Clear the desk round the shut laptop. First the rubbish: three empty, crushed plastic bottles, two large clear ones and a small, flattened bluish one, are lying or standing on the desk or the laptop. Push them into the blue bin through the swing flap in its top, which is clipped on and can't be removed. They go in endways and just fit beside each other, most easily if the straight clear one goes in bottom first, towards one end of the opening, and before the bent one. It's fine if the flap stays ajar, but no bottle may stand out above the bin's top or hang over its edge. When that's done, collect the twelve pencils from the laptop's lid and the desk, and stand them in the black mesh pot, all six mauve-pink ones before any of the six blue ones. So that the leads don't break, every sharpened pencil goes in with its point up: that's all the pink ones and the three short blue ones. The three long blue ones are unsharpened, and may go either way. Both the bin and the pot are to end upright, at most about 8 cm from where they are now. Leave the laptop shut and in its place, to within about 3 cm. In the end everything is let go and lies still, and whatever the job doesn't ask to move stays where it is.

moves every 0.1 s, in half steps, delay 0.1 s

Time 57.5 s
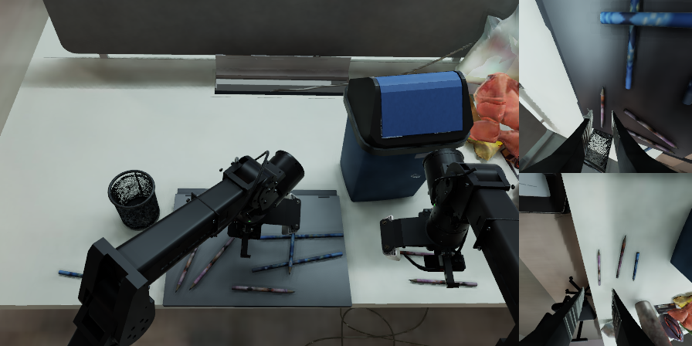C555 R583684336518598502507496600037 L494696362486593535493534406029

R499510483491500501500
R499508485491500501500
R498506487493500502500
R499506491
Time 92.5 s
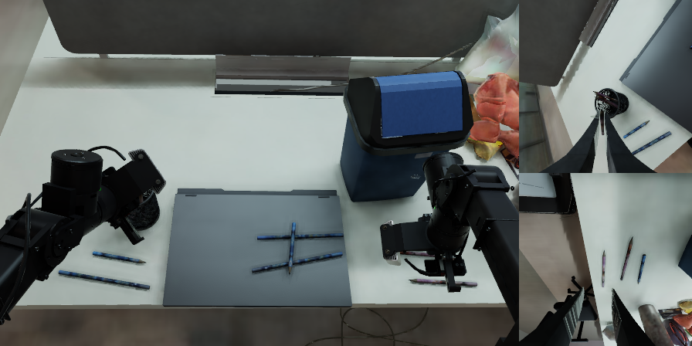C555 R583686333517598499506500600038 L444661361517562576568549445007

L474452550514440416495
L476466551516444415495
L480482542513456430495
L485490533510466444495
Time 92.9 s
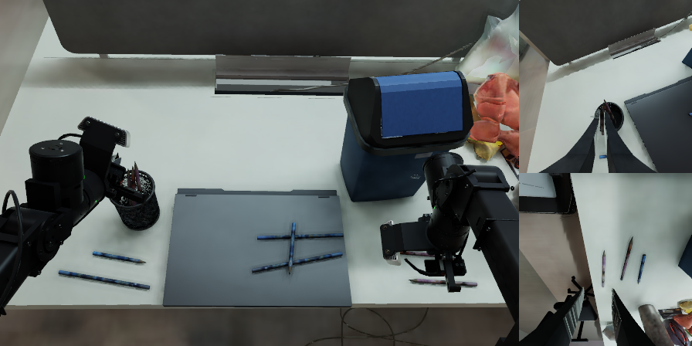C555 R583686333517598499506500600038 L440657367515550585595516474007

L493488521509482467495
L498488512507492485495
L502488507506498496495
L500490506
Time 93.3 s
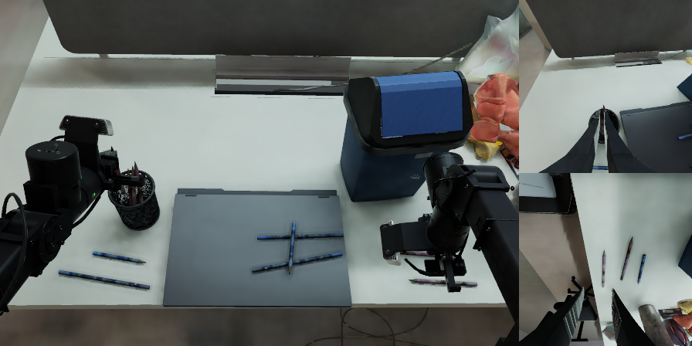C555 R583686333517598499506500600038 L438657370514546588599498486007

L500490506
L500490506
L499492504
L499494502
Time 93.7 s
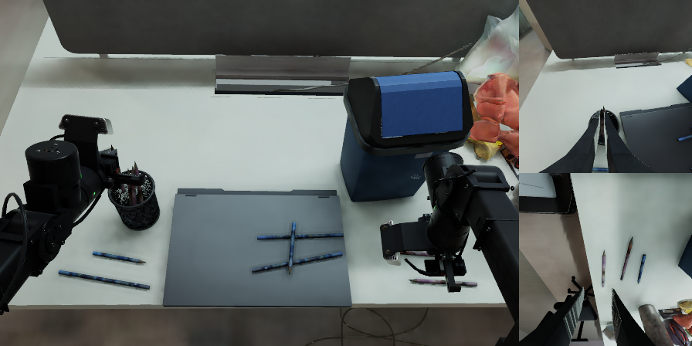C555 R583686333517598499506500600038 L438657371514545588599498486007

hold
hold
hold
L499526502
L500552500
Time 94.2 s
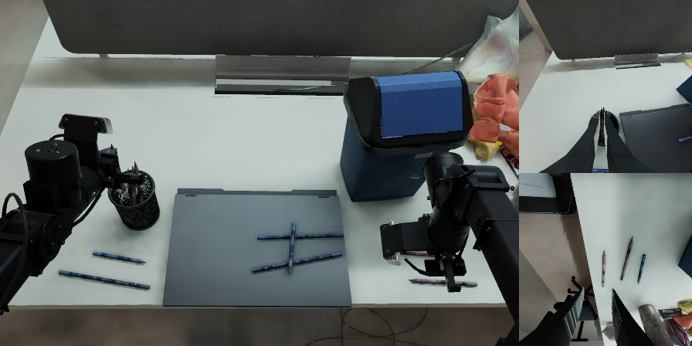C555 R583686333517598499506500600038 L438656371514544589599498486007

L500578500
L499584502
L501580503
L501578503
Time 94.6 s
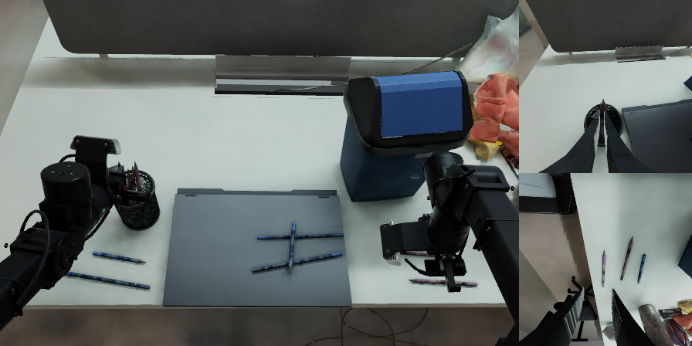C555 R583686333517598499506500600038 L439671370514545588599498486007

L501564503
L501552503
L501526503
L500508500
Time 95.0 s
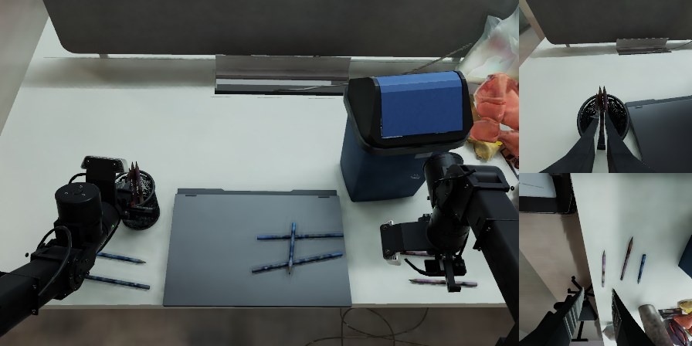C555 R583686333517598499506500600038 L439683371514545588599498486007

hold
hold
hold
hold
hold
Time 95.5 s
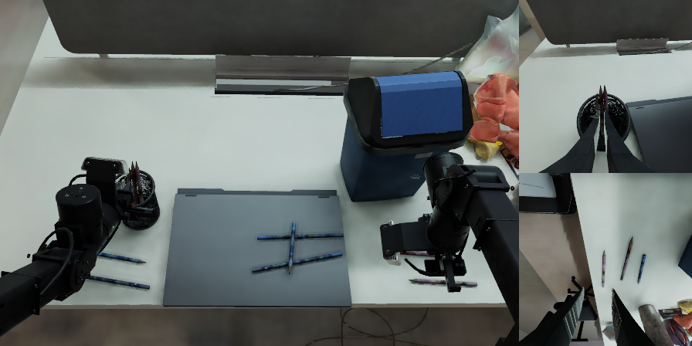C555 R583686333517598499506500600038 L439683371514544589599498486007

hold
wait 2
R504526501500500500490 L500500500500500500519
R508552501500500500490 L500500500500500500519
R514578503500500500494 L495480477500500500514
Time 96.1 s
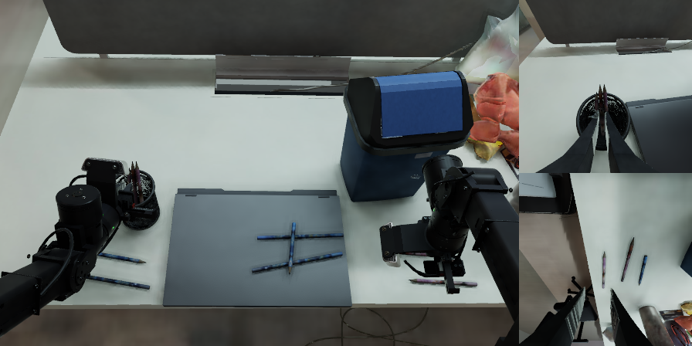C555 R584688333517598498506501600032 L439684371514544589599498486016

R517592506 L490460454
R515578507 L468452426491494501500
R511558510 L449462407482490502500
R505528510 L431476397472484503500
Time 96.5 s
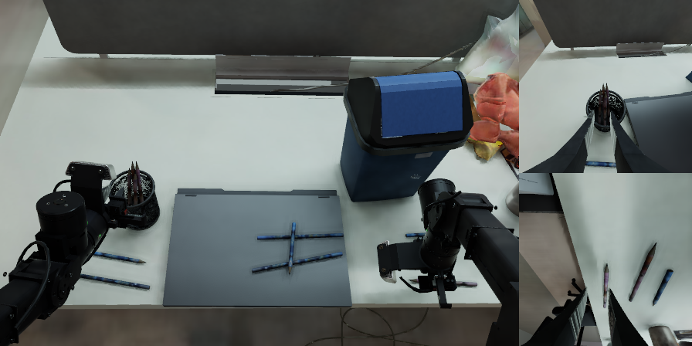C555 R586705332517598497507501600029 L434673359511545589599498488024

R503510505 L426486395467482504500
L425488392465480503500
L425484392466478501500
L428484393466476499500
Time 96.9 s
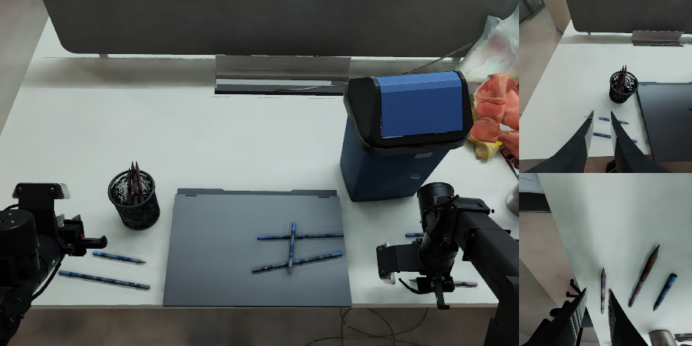C555 R587706333517598498507501600029 L419667339499559581600498503024

L430486394467472497500
L445490414472476497500
L459496433478482497500
L481504464486490497500
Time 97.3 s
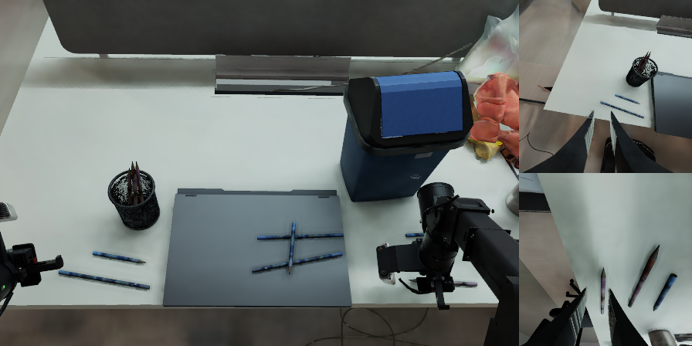C555 R587706333517598498506501600029 L407663324488570570598498519024

L494504485492498499500
L501504496
L501502498
hold
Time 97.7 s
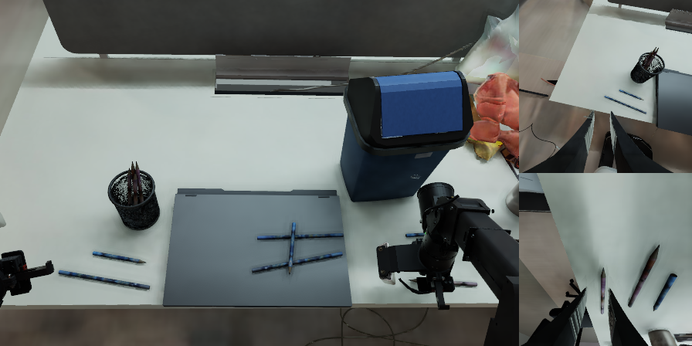C555 R587706333517598498506501600029 L406663322487572568598498521024

R500504506501502498500
R499506510
R500508513501504498500
R501512509
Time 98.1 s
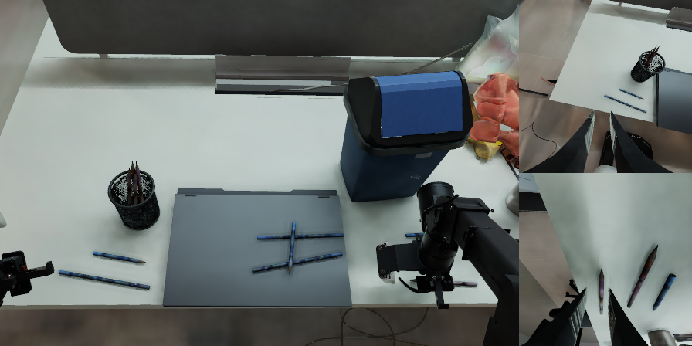C555 R587707334517598498507500600029 L406663321487573567598498521024

R503514505
R503516503
R504520499
R504520499
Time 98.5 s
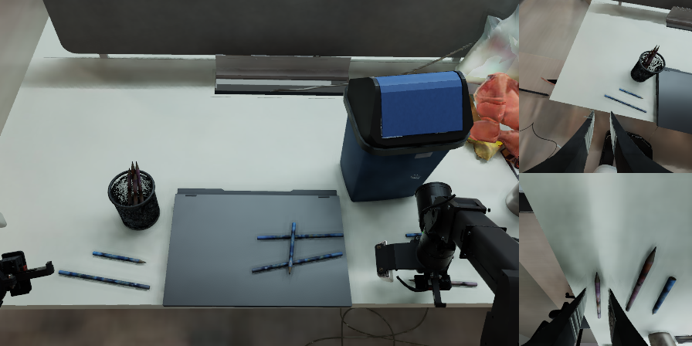C555 R587709335517598499508500600029 L406663321487573567598498521024

R504520499
R504518499
R504520499
R500500500500500500500
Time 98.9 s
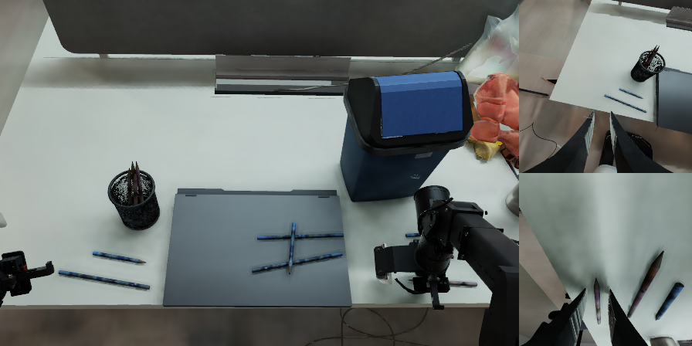C555 R587711335517598499508500600028 L406663321487573567598498521024

hold
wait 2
R501502498500500500472
R500502500500500500472
R500502500500500500485
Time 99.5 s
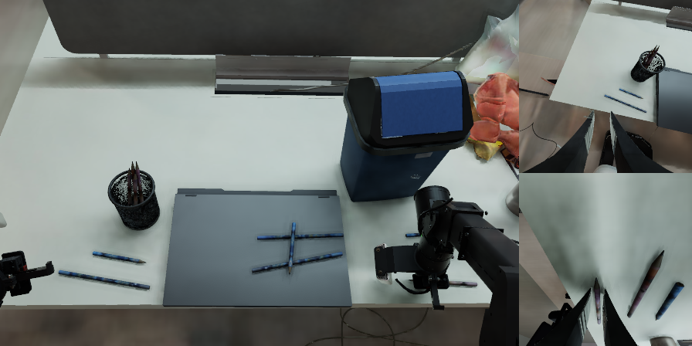C555 R587711335518598499508499600006 L406663321487573567598498521024

R501502498498500499495
R496472501500500500495
R491440501502500501495
R447428512516500503495
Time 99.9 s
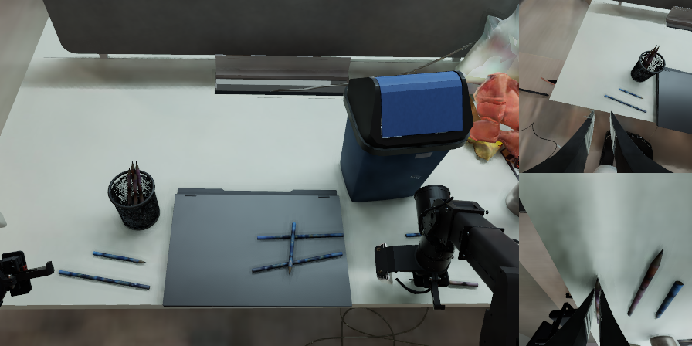C555 R587709335517598499508500600006 L406663321487573567598498521024

R404432522528500505495
R377444528534502512495
R378448530535506516495
R379448533535508520495
